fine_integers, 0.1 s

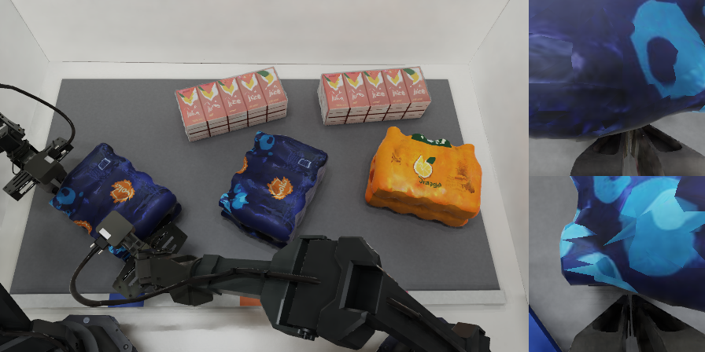R 198 228 40, 29 41 -86, 80 -60 -1, 0. L 337 412 37, -30 -40 -86, -81 58 0, 0. Camera 5 -2 852, 42 -1 -91, 0 -100 1
19794,22845,4008,-25181,-12628,-6753,0,33691,41226,3658,12117,-23606,3200,0

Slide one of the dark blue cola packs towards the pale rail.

21904,23708,3889,-25079,-12350,-6986,0,32841,38738,3562,11467,-23440,3122,0
